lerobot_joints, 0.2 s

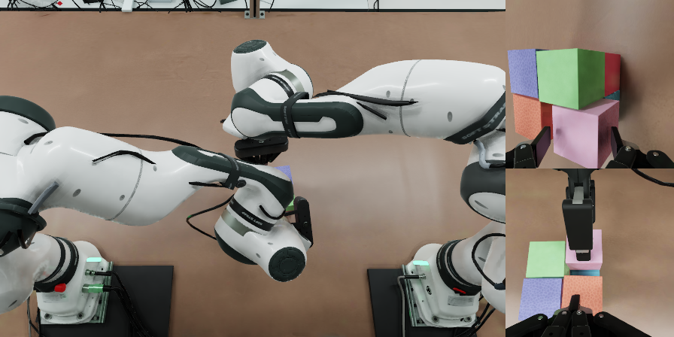R joints 58 22 -2 -102 18 107 -139, 244 -11 175, -40 -8 -91, -16 99 -2, 0. L joints -62 23 -26 -119 51 123 -41, 144 -20 115, 49 9 -87, -86 -13 -50, 69. Camera -86 7 1022, 36 1 -93, 1 -100 0
{"right_j1.pos": 58.3, "right_j2.pos": 22.5, "right_j3.pos": -1.8, "right_j4.pos": -102.2, "right_j5.pos": 17.7, "right_j6.pos": 107.4, "right_j7.pos": -139.3, "right_grip.pos": 0, "left_j1.pos": -62.4, "left_j2.pos": 22.5, "left_j3.pos": -25.8, "left_j4.pos": -119.1, "left_j5.pos": 50.8, "left_j6.pos": 122.6, "left_j7.pos": -41.2, "left_grip.pos": 78}

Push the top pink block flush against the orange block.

{"right_j1.pos": 57.7, "right_j2.pos": 23.7, "right_j3.pos": -1.2, "right_j4.pos": -103.4, "right_j5.pos": 19.7, "right_j6.pos": 109.5, "right_j7.pos": -140.7, "right_grip.pos": 0, "left_j1.pos": -62.2, "left_j2.pos": 21.9, "left_j3.pos": -25.8, "left_j4.pos": -119.7, "left_j5.pos": 50.8, "left_j6.pos": 123.1, "left_j7.pos": -41.1, "left_grip.pos": 78}
